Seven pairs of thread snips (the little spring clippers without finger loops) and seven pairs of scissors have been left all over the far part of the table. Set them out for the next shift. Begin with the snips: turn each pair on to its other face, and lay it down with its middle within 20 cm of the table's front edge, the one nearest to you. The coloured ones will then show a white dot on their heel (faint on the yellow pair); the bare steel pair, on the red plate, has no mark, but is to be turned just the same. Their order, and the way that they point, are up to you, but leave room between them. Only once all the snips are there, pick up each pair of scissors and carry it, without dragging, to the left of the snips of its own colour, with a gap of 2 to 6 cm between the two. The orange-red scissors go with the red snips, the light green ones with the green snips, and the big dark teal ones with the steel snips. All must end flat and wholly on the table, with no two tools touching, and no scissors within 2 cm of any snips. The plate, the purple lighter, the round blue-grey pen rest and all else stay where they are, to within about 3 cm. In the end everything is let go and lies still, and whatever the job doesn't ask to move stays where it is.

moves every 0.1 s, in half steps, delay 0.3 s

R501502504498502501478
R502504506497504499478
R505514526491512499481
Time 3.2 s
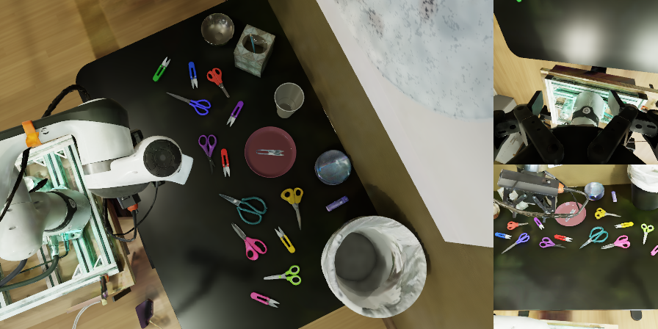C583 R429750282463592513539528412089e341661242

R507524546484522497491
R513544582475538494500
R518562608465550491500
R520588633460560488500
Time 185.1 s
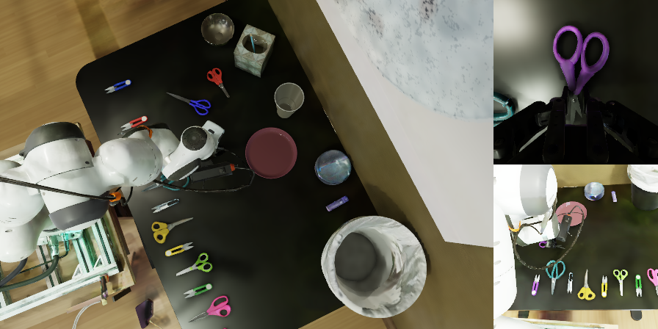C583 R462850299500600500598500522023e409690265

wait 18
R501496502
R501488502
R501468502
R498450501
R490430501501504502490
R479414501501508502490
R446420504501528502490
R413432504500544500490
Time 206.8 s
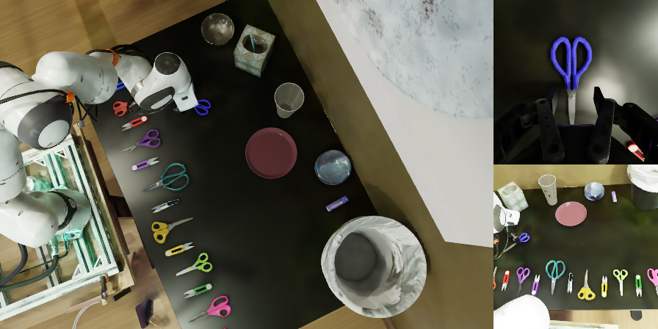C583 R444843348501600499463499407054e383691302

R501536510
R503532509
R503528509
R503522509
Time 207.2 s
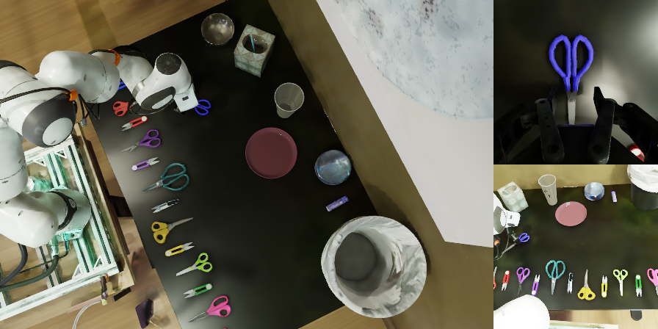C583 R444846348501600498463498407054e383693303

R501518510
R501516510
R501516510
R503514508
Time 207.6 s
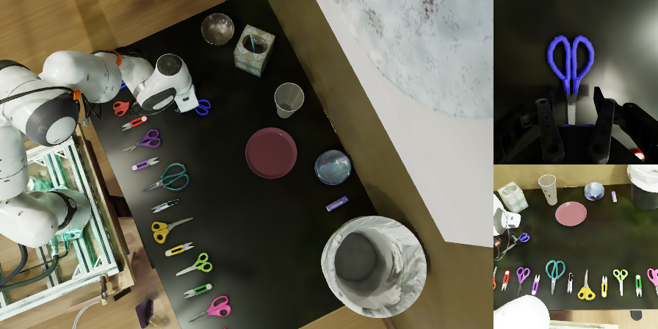C583 R444848348501600498462498407054e384694304

R504510505
R503506501
hold
hold
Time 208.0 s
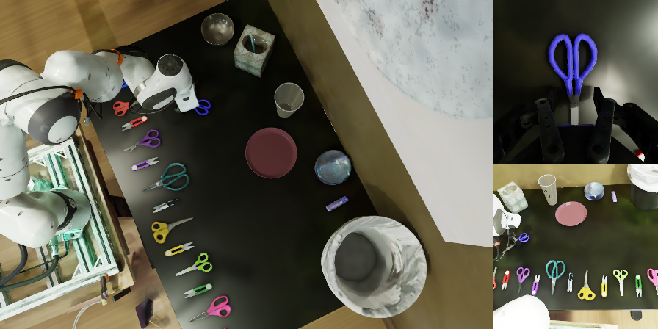C583 R444849350500600499460499408054e384695305

hold
hold
hold
hold
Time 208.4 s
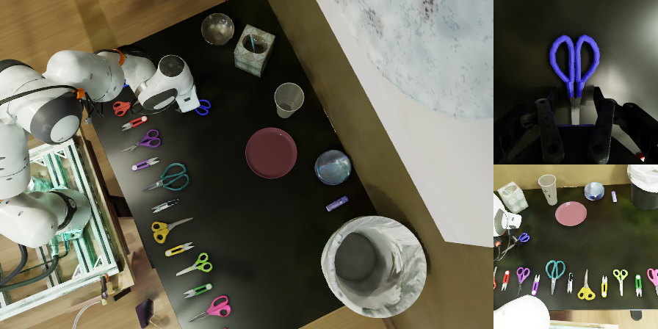C583 R444850350500600499461499408054e385696305

hold
hold
hold
hold
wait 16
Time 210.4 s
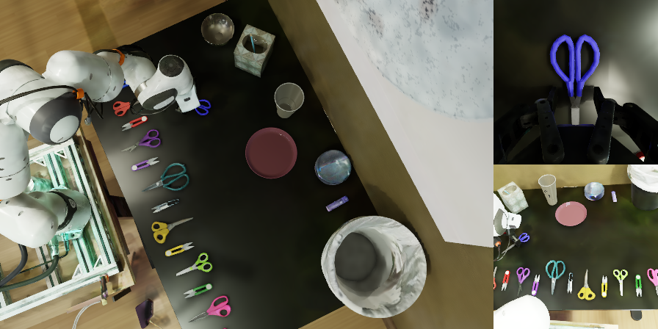C583 R444850350500600499462499408054e385696305

R501502502500500500460
R501502502500500500460
R501502502500500500460
R501502502500500500460
R500502500500500500470
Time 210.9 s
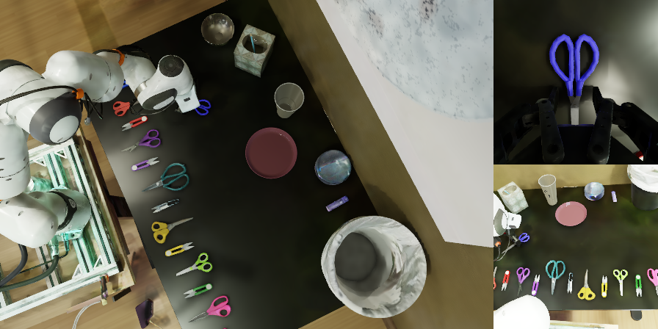C583 R444850350500600499462499408046e385696305

R500502500500500500480
R500502500500500500481
R500496500500500500481
R500488500
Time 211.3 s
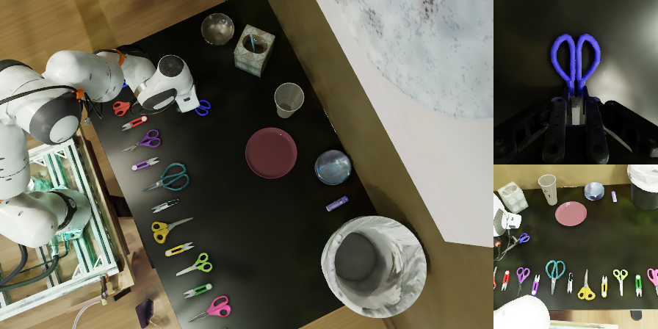C583 R444850350500600499462499408020e385696305

R500468500
R500448500
R492432501
R483424499499496503490
R453434510496486501490
R426448519494478502490
R390468536494466500490
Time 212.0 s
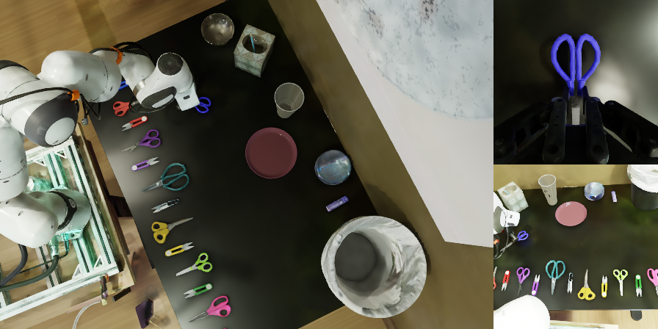C583 R445844351501600501461502408020e383693303

R364482546494458500490
R344490557494450500490
R340492563495446498490
R343492566497444497490
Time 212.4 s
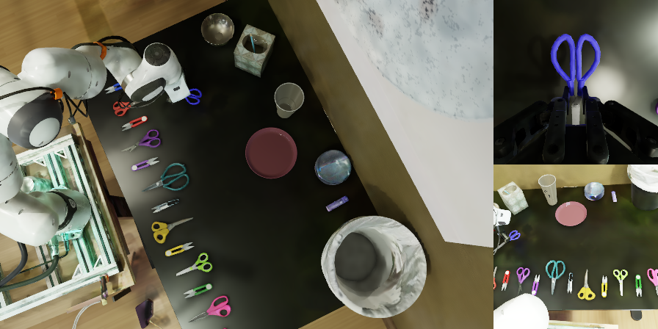C583 R434838357500600502471502404020e377687301

R348492569499444496490
R352496569501444496490
R356500568500446494490
R371514563500450494490
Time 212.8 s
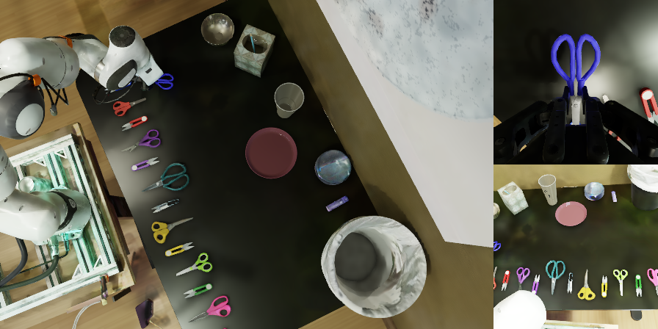C583 R408837368498600500497500400020e368685303

R386526562500454494490
R421538552501464496490
R450550545500472494490
R484554533500482494490
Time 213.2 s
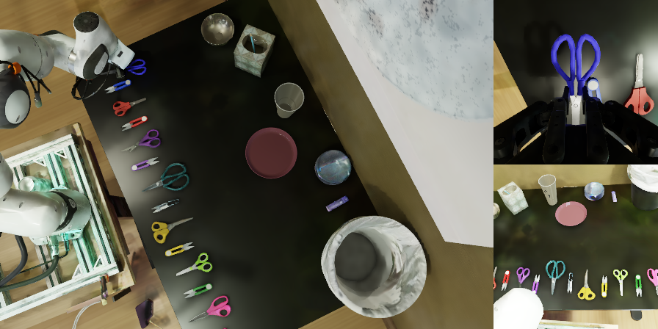C583 R383837378498600500523500403020e360685306

R505554526500488494490
R513548521501492496490
R515540520501494496490
R513534519501494496490
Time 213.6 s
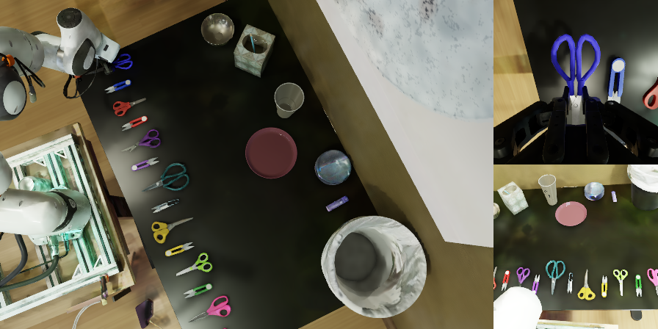C583 R372841382498600500534500406020e356688309

R513532519501496496490
R512528517
R512526517
R511522515
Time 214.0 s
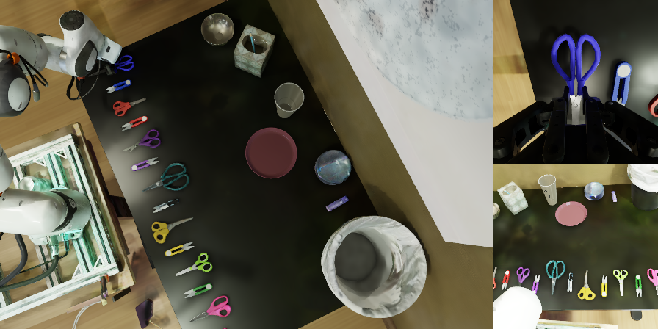C583 R372845382498600500536500407020e356690311

R511520515
R511518515
R511516515
R510516516
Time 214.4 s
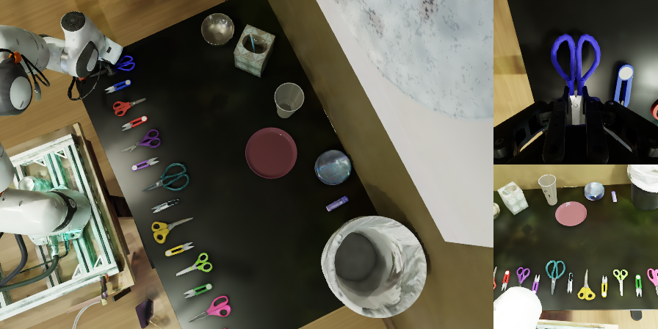C583 R372847383498600499536500407020e357692312

R510516516
R511514513
R510512509
R508508506
R505502502
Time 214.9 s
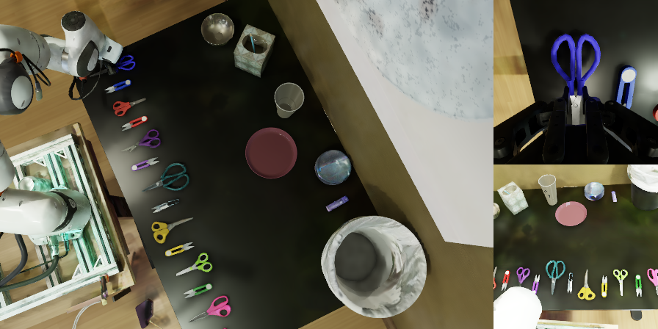C583 R373848384499600500537500407020e357693313

hold
R499496498
R499496496
R499496496
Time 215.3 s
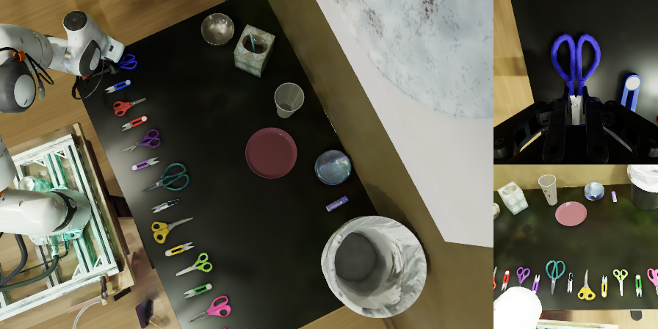C583 R374850385500600500538500408020e357694314

R499496496
R499496496
R499496496
R499496496
R499496496
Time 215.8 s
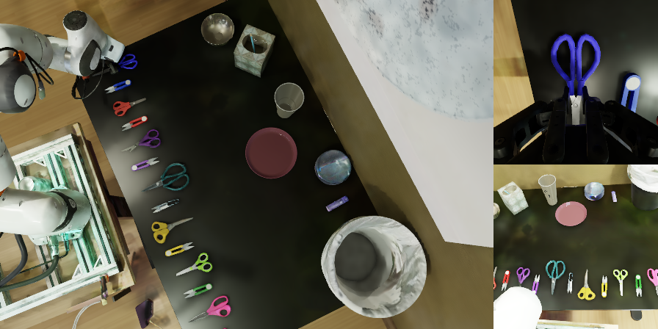C583 R374849385500600500537500407020e357694314

R499496496
R499496496
R499496496
R499496496
R499496496
R499496496
R499496496
R499496496
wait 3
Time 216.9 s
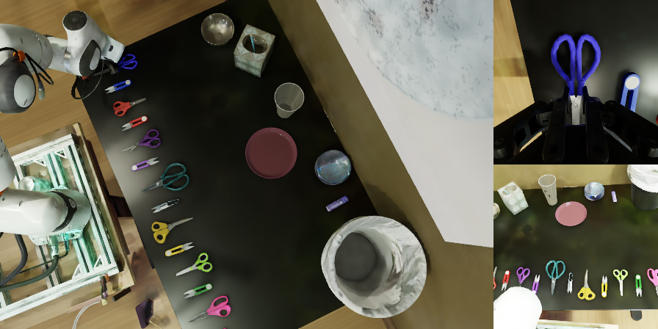C583 R374849385500600500537500407020e357694314

hold
hold
R498502501498500501516
R498502501498500501516
R498500501498500501516
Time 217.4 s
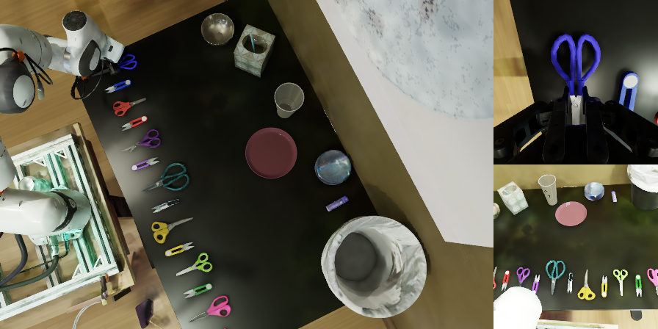C583 R374849384500600500537500407020e357694314

R498500501498500501508
R498494501
R498490501
R499466503
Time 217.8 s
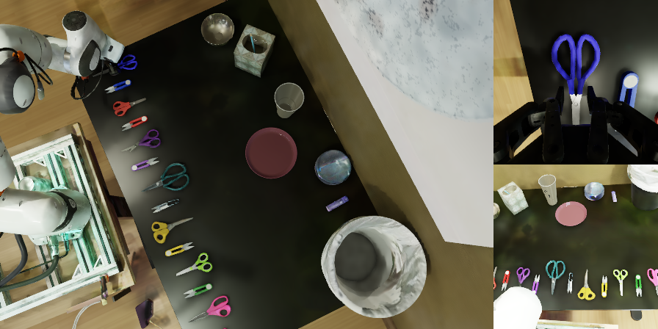C583 R374849384500600500537500407036e357694314

R499442503
R500420500
R501404496
R499398492
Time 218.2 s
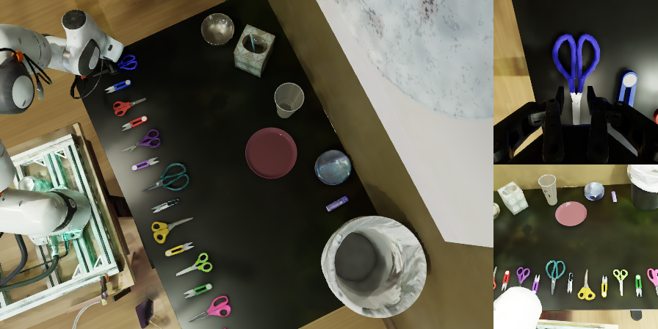C583 R374847385500600500537500407036e357692313

R498398488
R495414487
R495428487
R495458487
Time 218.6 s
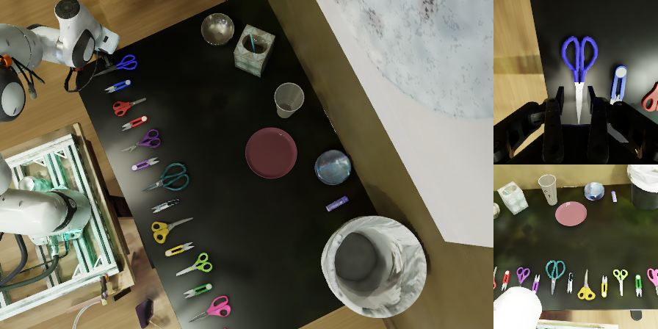C583 R374834386500600500537500407036e356685307

R496480489
R497496491
R498502494
R499502496
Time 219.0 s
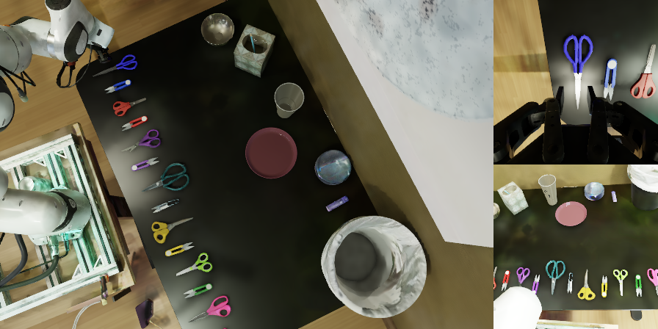C583 R374823386499600500537500407036e355679300

hold
hold
hold
hold
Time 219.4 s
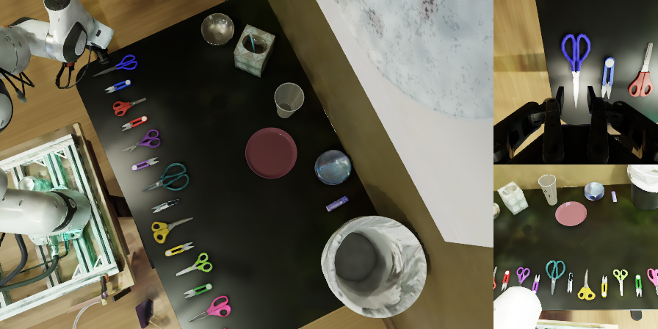C583 R374823385500600499537499407036e355679300

hold
hold
hold
hold
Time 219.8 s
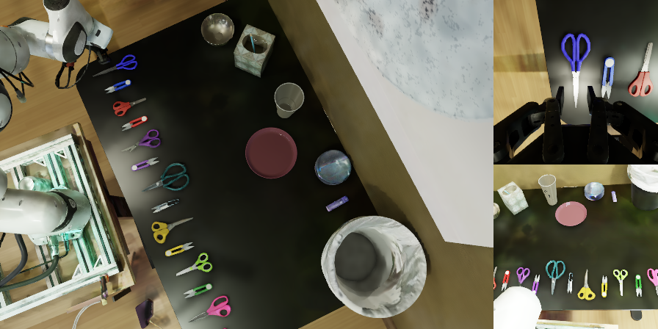C583 R374823384500600499537499407036e355679300

hold
hold
hold
hold
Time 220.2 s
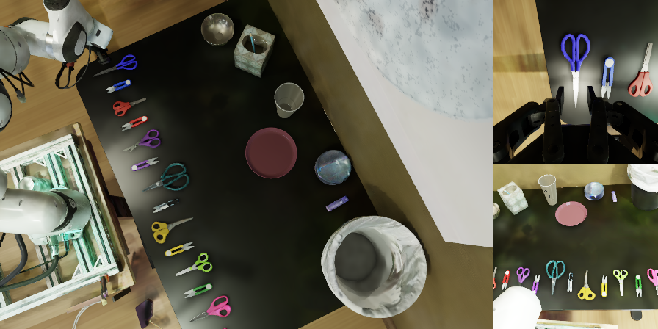C583 R374823384500600499537499407036e355679300

hold
hold
hold
hold
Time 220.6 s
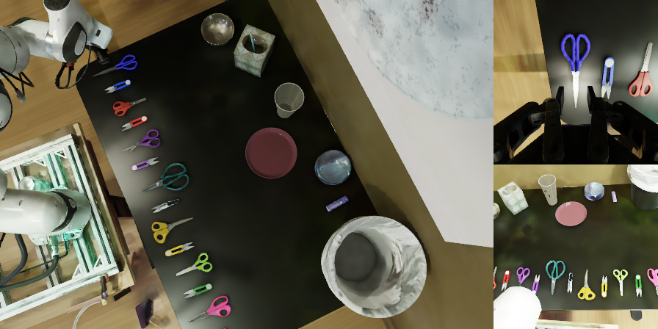C583 R374823384500600499537499407036e355679300

done
